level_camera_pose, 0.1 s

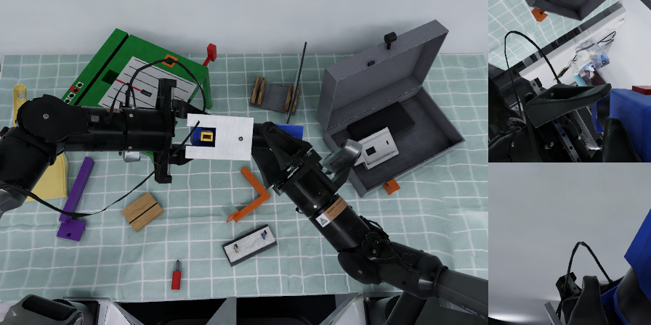R 45 535 252, -67 -15 73, -19 98 2, 59. L -35 528 259, 87 45 20, 7 -52 85, 38. Camera 847, 3 93 37, 100 -3 0
R511634313433485573481598502059 L491632315587545520507448585038

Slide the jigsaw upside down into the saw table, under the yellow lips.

R509634315433487573482598501060 L491632315587545520507448585000
